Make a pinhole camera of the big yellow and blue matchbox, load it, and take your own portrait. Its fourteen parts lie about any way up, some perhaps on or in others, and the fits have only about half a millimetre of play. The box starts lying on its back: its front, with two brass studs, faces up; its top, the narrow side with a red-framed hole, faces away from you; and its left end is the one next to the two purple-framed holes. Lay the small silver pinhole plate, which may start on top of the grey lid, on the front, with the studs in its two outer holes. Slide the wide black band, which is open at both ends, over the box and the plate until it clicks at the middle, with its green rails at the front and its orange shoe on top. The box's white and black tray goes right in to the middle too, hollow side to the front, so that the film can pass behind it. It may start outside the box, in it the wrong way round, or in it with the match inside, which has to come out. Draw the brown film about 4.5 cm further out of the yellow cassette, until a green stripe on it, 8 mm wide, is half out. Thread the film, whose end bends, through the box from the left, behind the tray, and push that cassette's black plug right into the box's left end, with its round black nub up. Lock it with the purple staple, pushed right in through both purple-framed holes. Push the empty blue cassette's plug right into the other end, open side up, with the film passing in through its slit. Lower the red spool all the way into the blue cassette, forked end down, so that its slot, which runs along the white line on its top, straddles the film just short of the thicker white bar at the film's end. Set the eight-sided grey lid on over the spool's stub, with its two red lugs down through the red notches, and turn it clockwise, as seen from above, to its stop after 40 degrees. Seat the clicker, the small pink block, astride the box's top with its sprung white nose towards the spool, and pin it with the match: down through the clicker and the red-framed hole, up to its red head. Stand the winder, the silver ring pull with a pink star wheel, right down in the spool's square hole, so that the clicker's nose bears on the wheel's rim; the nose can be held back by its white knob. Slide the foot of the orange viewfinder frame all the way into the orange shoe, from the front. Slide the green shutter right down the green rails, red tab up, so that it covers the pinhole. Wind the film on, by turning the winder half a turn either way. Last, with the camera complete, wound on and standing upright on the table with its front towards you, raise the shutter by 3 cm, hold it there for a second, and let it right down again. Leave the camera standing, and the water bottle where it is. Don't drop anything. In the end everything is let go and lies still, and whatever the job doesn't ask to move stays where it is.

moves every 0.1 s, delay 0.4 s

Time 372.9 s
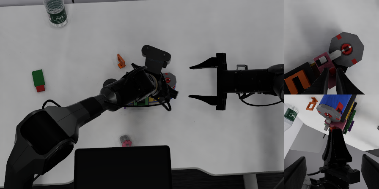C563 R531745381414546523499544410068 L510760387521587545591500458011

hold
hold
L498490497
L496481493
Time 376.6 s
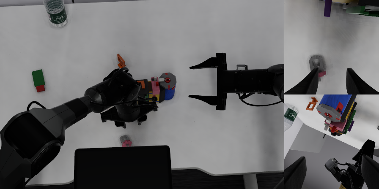C563 R531745381414546523499544410068 L492768360506600500597494521033

L491509494494492501500
L490509493494493502500
L490509493494493502500
L491508495495494502500
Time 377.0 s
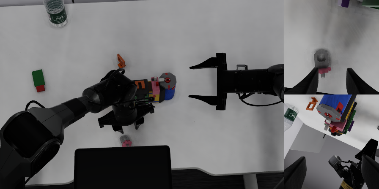C563 R531745381414546523499544410068 L490770358507600494595495529033

L493506497496495502500
L494505498497497502500
L495505498497498502500
L495505499498498501500
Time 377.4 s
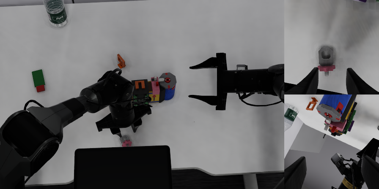C563 R531745381414546523499544410068 L489771356507599490594497534033

L495505500498498501500
L496505500
L498504500
L499503499
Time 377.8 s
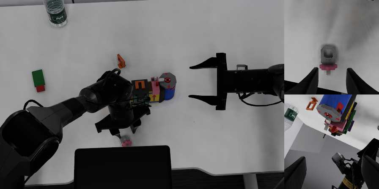C563 R531745381414546523499544410068 L488771355507599488593498536033

hold
hold
hold
hold
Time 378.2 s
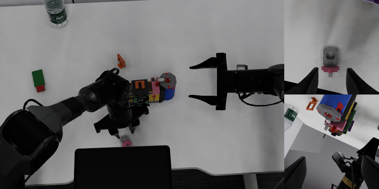C563 R531745381414546523499544410068 L487772355506599487593499537033

L500509499
L500516498500499501500
L501516499
L503514501
L503512502
L503511502502500500500
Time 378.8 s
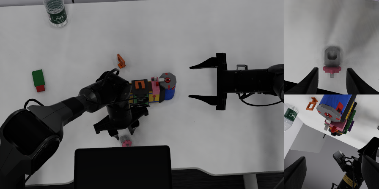C563 R531745381414546523499544410068 L486775354505599485593501537033

L504510502
L504509501
L504509501
L504509500
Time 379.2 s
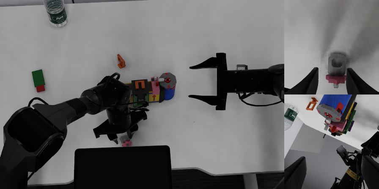C563 R531745381414546523499544410068 L486779354504599485592502539033

L504508501
L504505500
L503504499
L502504498
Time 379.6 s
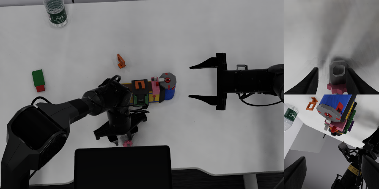C563 R531745381414546523499544410068 L486782354504599485592502540033

L502504498
L502504498
L501503498
L500502498
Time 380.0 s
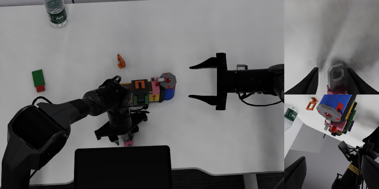C563 R531745381414546523499544410068 L486782354504599486592501540033

hold
hold
hold
hold
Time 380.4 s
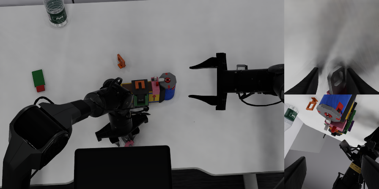C563 R531745381414546523499544410068 L487783354504599486592502539033

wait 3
L501499501500500500479
L501499501500500500479
L501499501500500499489
L501499502500500499489
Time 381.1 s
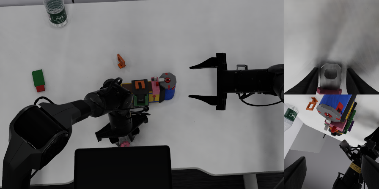C563 R531745381414546523499544410068 L487783354504599486592502539033

L500499502500500500489
L500492502
L500485502
L499479501
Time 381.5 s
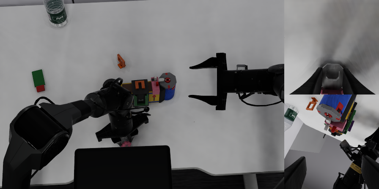C563 R531745381414546523499544410068 L487783353504599486592502538024

L498474500
L498480500
L498487500
L498493500
L498495501
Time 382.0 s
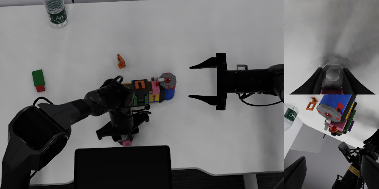C563 R531745381414546523499544410068 L488779354504599486592501538024

L499495501
L499495501
L499495501
L499497501
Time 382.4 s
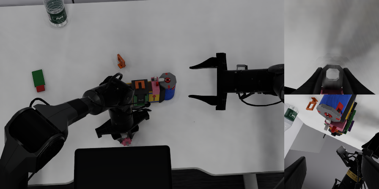C563 R531745381414546523499544410068 L487777354504599486592501538024

hold
hold
hold
R495499495506495498495 L502495500505505496490
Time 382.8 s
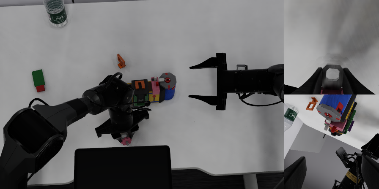C563 R531745381414546523499544410068 L487776354504599486592501538024

R489498490511490496495 L505490500509511492490
R484498486516486494491 L507487500512515489490
R482497483518484494493 L509488499513517487490
R483498481518483493491 L510488498513518487490
R484499481518483492493 L511488498513518487490
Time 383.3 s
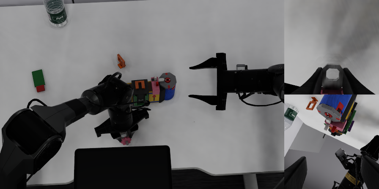C563 R530745380414546522503547412065 L487774354506599489593498536024

R484500480518483492491 L512487498513518487490
R484500481518483492493 L512487498513517487490
R485500482518483492490 L512486498513517487490
R485501483519484492493 L512486498513517487490
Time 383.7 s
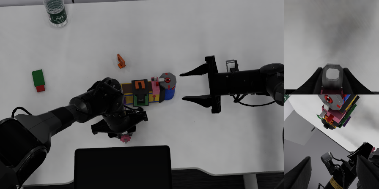C563 R524743375413546515520562424053 L489769354518598501597482516024

R485500484519484492491 L511486499514517487490
R485499485520484492493 L511486499514517487490
R486499485520484492490 L510485500514516487490
R486498486520484492493 L509485501514516487490
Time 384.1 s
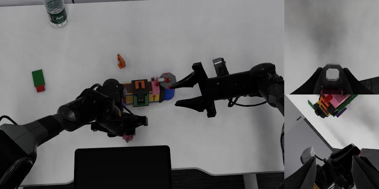C563 R519743368413549507537573442041 L492764353532594510595469493024

R485497487521484492491 L509485502514515487490
R486497488520484492493 L508485502513515487490
R491498492515489494500 L506490502510510491490
R493499494514491495493 L504491502509508492490
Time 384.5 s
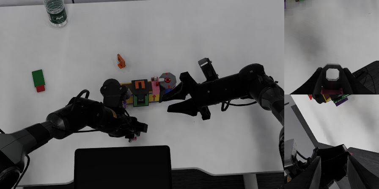C563 R513742362415553500550579465029 L495759352547587515586459470024

R493499495513492496494 L503493502508507493490
R494498496513492496500 L502494502508507494490
R495498496512493496500 L502495502506506495490
R498498499509496497500 L502495501506506495490
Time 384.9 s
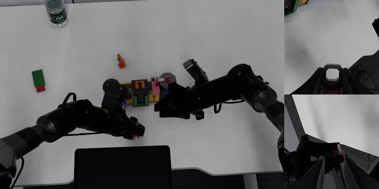C563 R509742358418558496557580485020 L498754351559579516575453453024

R500498502507498498500 L503494499506507494490
R501498503505499498500 L503494498506508494490
R501498504505500499500 L503494497505508494490
R502499504504500499500 L501497497503505496490
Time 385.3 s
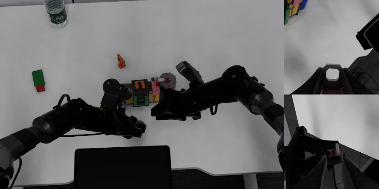C563 R507742356420560495560580496018 L499752353565574518568453444024

R502499503504500499500 L500500498501502498490
R501499502503500499500 L500502498
L499503498
L499503498
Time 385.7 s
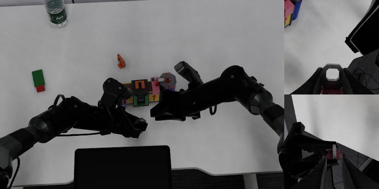C563 R506742356420560495560580498018 L500749353571568517560454434024

L499503499
L499502499
hold
hold
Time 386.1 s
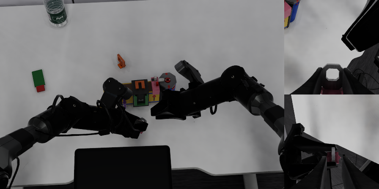C563 R507741356421561497561579500018 L500749352572568517559454434024

hold
hold
hold
R494505500499499500500
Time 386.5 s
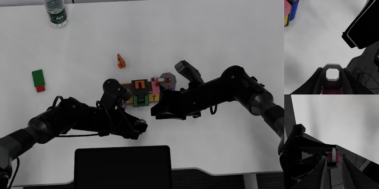C563 R507741356421561497561579500018 L500749352572568517559453434024

R489509500498498500500
R488511500498498500500
R488511501
R489509501
R490508502
R493506502
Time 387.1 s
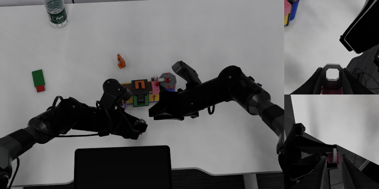C563 R505743356421562495562579502018 L500749352572568517559453434024

R493506501
R493507501
R491508501
R492507501
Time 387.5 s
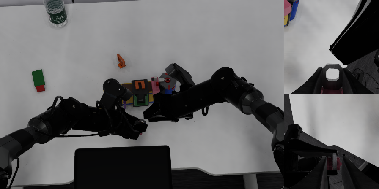C563 R502745356421562495562579503018 L500749352572568517559453434024

R495506501
R497504501
R498503501
R498503500
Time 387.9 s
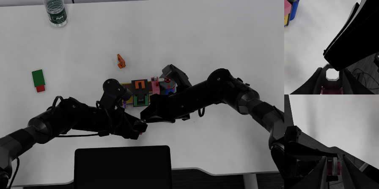C563 R500746356421562495561579503018 L500749352572568517559453434024

R499503500
R499502500
hold
hold
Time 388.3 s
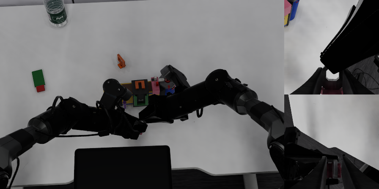C563 R499747356421561495561579502018 L500749352572568517559453434024

R500501500499500500482
R500501499499499500482
R500501499500499500495
hold
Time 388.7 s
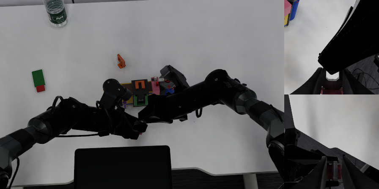C563 R499747356421561495561579501018 L500749352572568517559453434024

hold
hold
hold
hold
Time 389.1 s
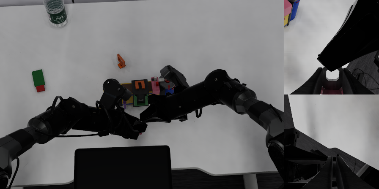C563 R499748356421561494561579501004 L500749352572568517560453435024

hold
hold
L501500501500500500514
L501500501501500500511
L500500501500500500506
L500500501
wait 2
L492492499
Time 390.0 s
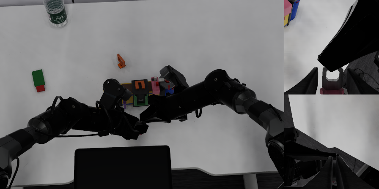C563 R499748356421561494561579502004 L500749352572568517560453435034

L484485497
L478479495
L475478492
L483486493
L491494494
L497499496
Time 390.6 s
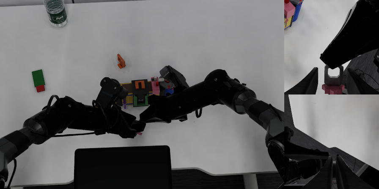C563 R499748356421561494561579502004 L496745352572567518560454435034

L498500497
L499500497
L499500497
L499500498
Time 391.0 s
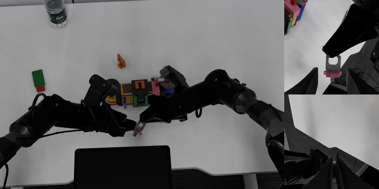C563 R499748356421561494561579501004 L492742351572567518560453435034

hold
hold
hold
hold
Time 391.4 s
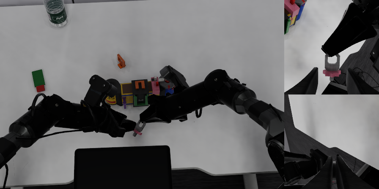C563 R499748356421561494561579501004 L492741351572567517559453434034

R505495509505503494497
R509490518510505489497
R513489526514507484497
R516492530517508482497
R517496532518508482497
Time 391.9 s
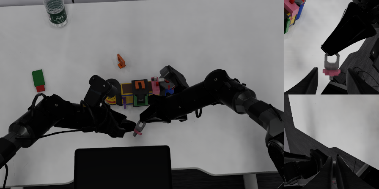C563 R499748356421561494561579501004 L492741350572567517559453434034

R517497532519509482497
R517497532519508482497
R516496533519508483497
R516495534519508483497
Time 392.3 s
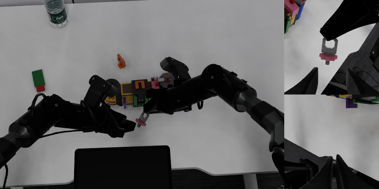C563 R502745362432573506573568507004 L492741350572567517559453434034

R516495534520508483497
R515495534520508483497
R515497534519507483497
R514498534519507483497
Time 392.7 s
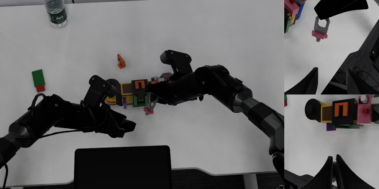C563 R507746371451583527587548512004 L492742350572567517559453434034

R513499533519506484497
R511499531518506485497
R508499528516505487497
R506499523514503489497
